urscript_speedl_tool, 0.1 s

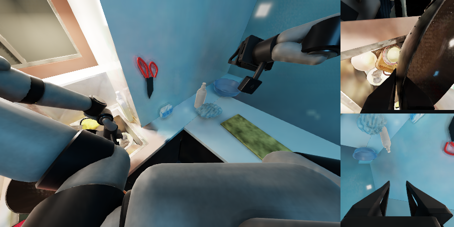R 236 133 389, -15 53 83, -96 -27 0, 39. L -312 489 232, -33 87 -36, -76 -47 -45, 6. Base. Camera 591, 0 72 70, 100 0 0

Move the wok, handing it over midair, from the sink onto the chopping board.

speedl(in_tool([-0.068, 0.082, 0.111, -0.20, -0.07, -0.25]), a=5) # right
rq_move(142) # right
speedl(in_tool([-0.004, -0.030, -0.040, 0.04, 0.16, -0.49]), a=5) # left
rq_move(255) # left
set_base([0.000, 0.000, 0.00])
